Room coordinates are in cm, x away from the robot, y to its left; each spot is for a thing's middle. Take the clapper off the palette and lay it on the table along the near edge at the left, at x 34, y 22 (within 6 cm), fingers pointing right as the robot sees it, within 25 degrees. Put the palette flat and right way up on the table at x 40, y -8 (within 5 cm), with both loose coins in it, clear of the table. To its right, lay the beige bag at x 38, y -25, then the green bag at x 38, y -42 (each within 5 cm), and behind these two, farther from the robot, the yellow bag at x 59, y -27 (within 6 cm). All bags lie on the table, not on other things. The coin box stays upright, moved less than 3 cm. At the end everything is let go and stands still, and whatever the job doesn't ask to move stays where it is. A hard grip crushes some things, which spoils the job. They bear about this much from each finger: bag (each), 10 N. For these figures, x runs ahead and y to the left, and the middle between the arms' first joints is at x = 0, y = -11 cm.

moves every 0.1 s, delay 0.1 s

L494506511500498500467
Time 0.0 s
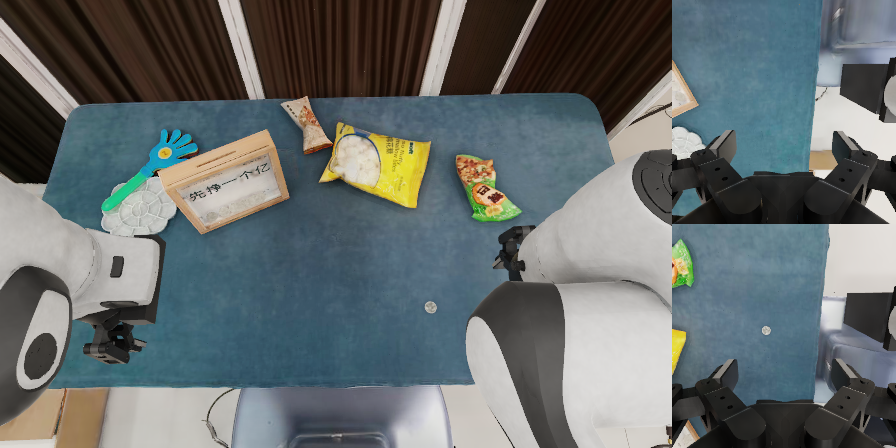C567 R555646284500600503504503400085e558563164 L431647282500600500502500400085e434563164

L489513522500496500467
L479524539500493500471
L475529549500490500480
L472531554500488500489
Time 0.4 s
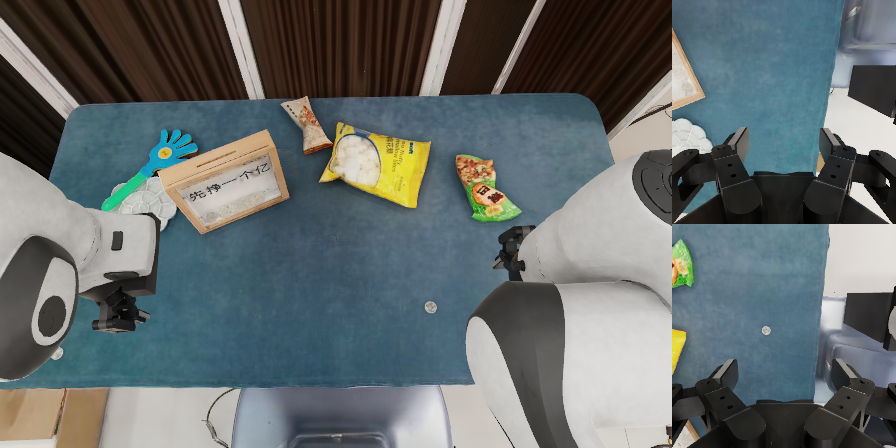C567 R555646284500600503504503400085e558563164 L426654292500600500511500401058e434559177

L472530554499487500500
L472529554499486501500
L472529554500486501500
L472530554500485500500
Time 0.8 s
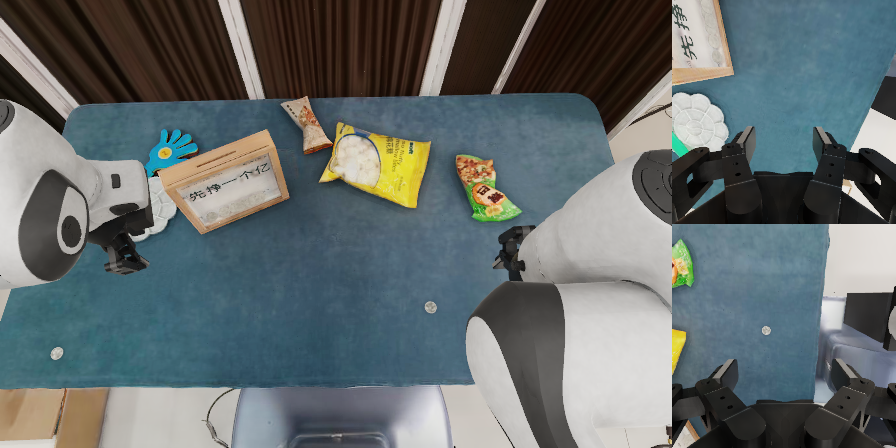C567 R555646284500600503504503400085e558563164 L414667314500600500531500405052e431556206

L472531553500485500500
L472531554500485500500
L474530555500484500500
L474530554500485499500
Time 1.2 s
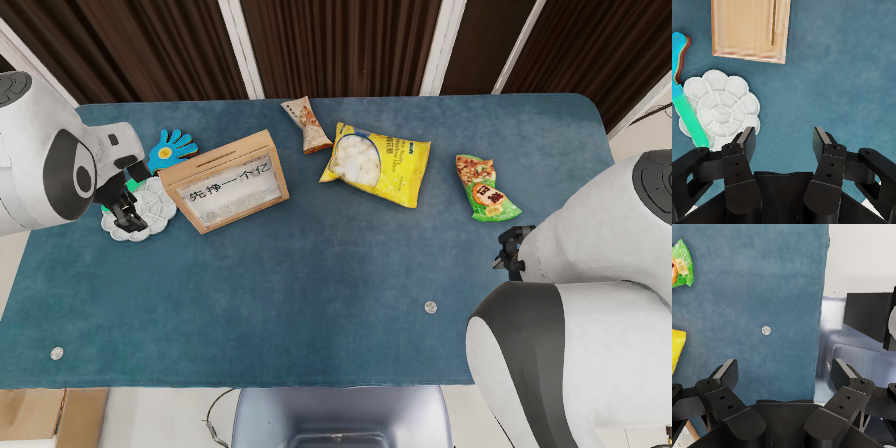C567 R555646284500600503504503400085e558563164 L403680336499600500552500414052e426563232

L472530554500486500500
L472531554499486500500
L473531555499486500500
L474529554500488499500
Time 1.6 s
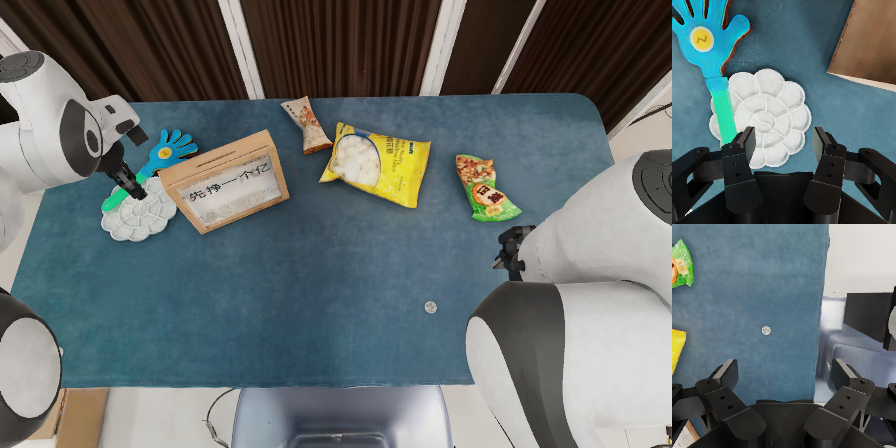C567 R555646284500600503504503400085e558563164 L391693358499600500569501428052e421579254

L473529552500489499500
L478522541499492499500
L484517532499495500500
L494506516
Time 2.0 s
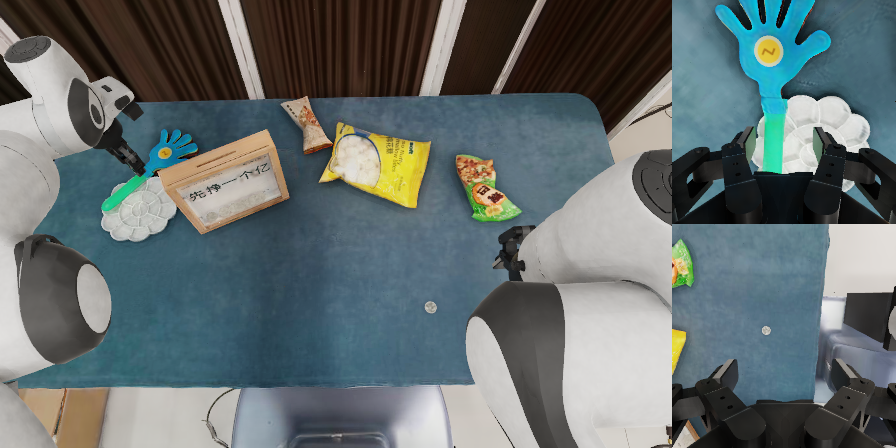C567 R555646284500600503504503400085e558563164 L381705377500600500578500438052e416599269

L498500505
L500498498
hold
hold
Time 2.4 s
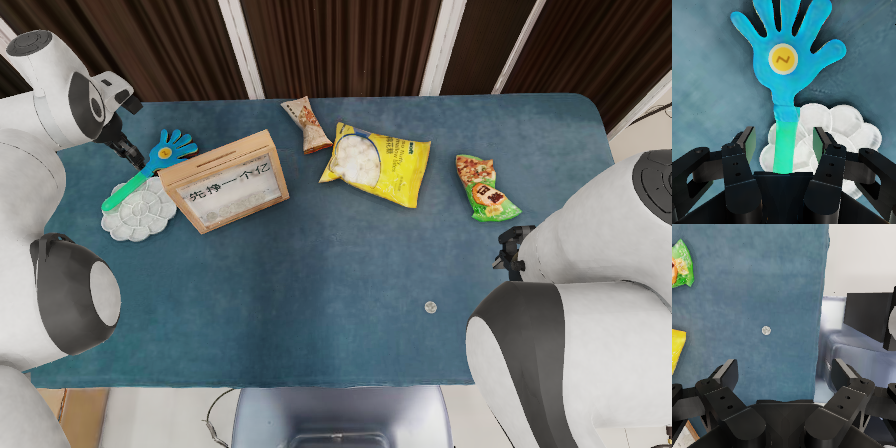C567 R555646284500600503504503400085e558563164 L380705380500600500579500439052e415604271

hold
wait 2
L502513501500498500500
L503526502
L502535502500498500500
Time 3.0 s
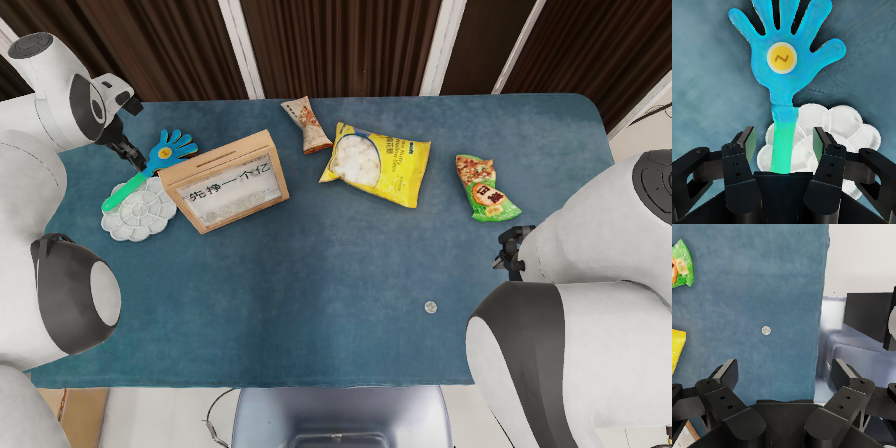C567 R555646284500600503504503400085e558563164 L381708379500600500580500440052e415605272

L501533502
L499519502
L499512501
L500505501500499500460
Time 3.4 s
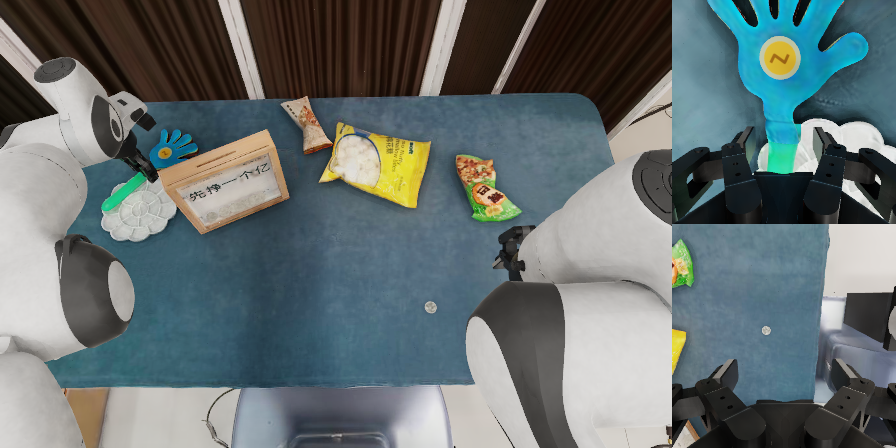C567 R555646284500600503504503400085e558563164 L381720379500600500581500441052e415611274

L500502501500499500460
L500500501500500500460
L500500501500500500461
L500501500500500500469
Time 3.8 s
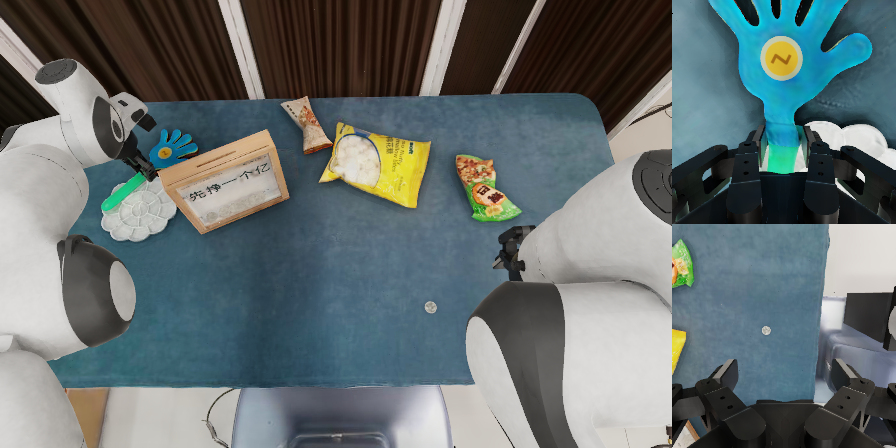C567 R555646284500600503504503400085e558563164 L381721380500600500581500442031e415612274

L500501500500500500469
L500489500500500500469
L500478500
L500469499
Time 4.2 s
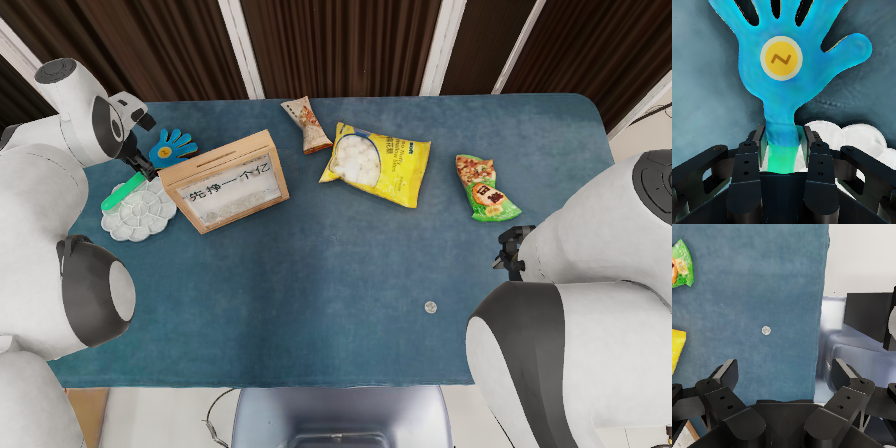C567 R555646284500600503504503400085e558563164 L381719380500600500581500442031e415611274

L500470498
L500486498
L500497499
L500502498
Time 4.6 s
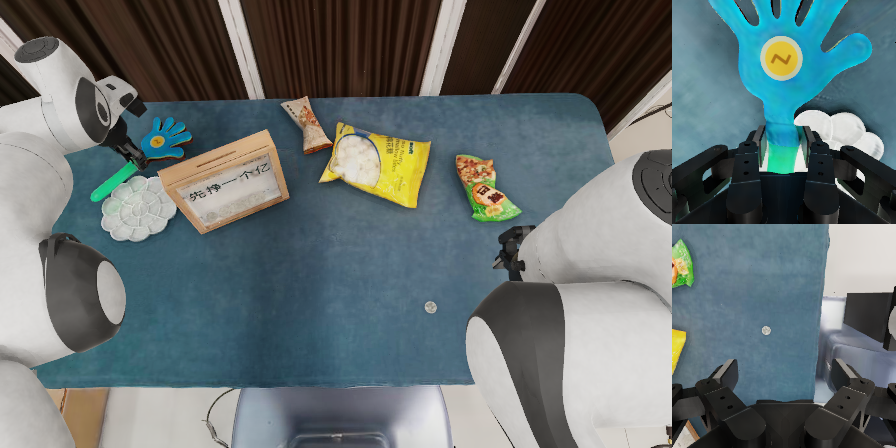C567 R555646284500600503504503400085e558563164 L381709380501600500581500442031e415606272

hold
hold
hold
hold
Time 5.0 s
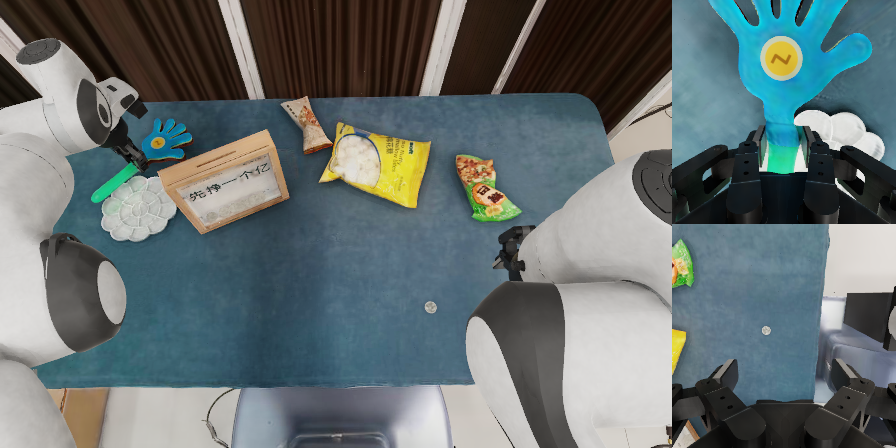C567 R555646284500600503504503400085e558563164 L381710380500600500581500442031e416606272

hold
hold
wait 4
L496500489500502500490
L492500477500505500490
